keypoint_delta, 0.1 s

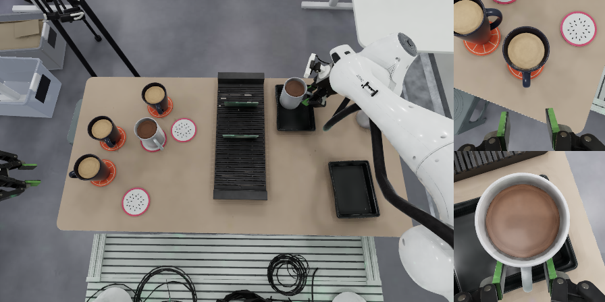R 280 790 444, -40 91 11, 28 0 96, 43. L -563 673 134, 40 90 17, 40 0 -91, 43. Camera 855, -1 96 29, 100 2 0

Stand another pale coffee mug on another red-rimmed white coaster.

R498505501511499539489499461 L500500500498500504502500496
